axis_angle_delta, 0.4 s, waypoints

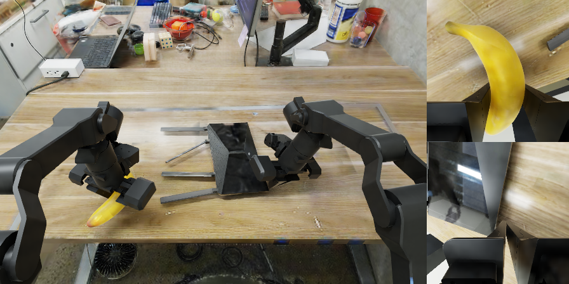R 432 -119 19, -4 37 -93, 29 -89 -36, 0. L 367 248 60, 2 -1 -100, -41 -91 0, 35. Camera 9 29 622, 69 0 -72, -1 -100 -1

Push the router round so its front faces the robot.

right position: -1.8 4.0 0.1; rotation: 0.20 -0.78 0.60 9.0
left position: 3.4 2.4 5.1; rotation: 0.13 -0.40 -0.91 17.7; gripper: 3.0
